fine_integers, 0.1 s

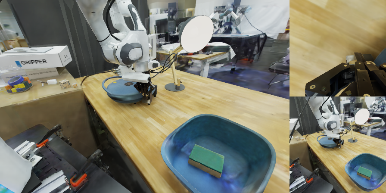R 591 -54 65, 7 -1 -100, -9 100 -2, 0. Camera 65 -417 423, 72 51 -48, 55 -84 -6
59126,-5392,6498,-1441,30712,-267,0

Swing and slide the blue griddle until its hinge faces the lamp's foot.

62323,-5046,6986,-2062,30321,-552,43
